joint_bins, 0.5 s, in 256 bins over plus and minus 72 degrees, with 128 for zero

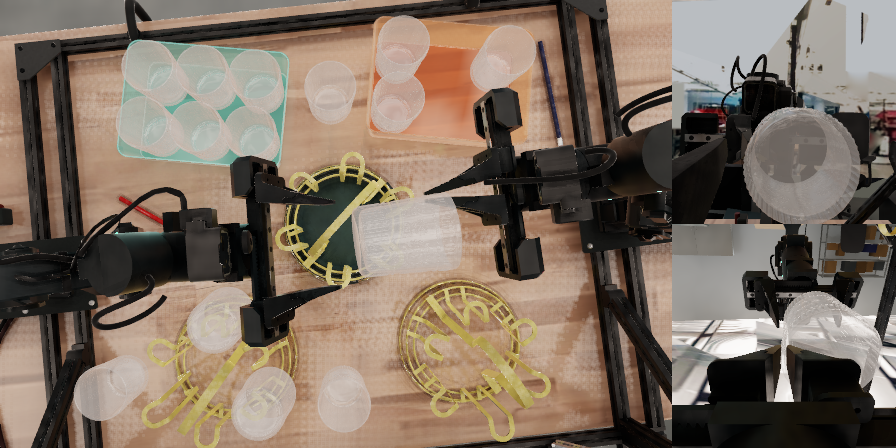R joints -13 56 33 26 -15 -1, 37 -100 322, -3 100 3, -100 -3 -3, 3. L joints 8 89 38 71 3 -2, 0 15 334, -4 -94 34, -100 4 -1, 79. Camera 0 9 799, 4 -1 -100, -11 -99 1

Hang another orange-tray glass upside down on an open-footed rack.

132 131 122 145 135 131 0 128 132 129 134 128 128 255
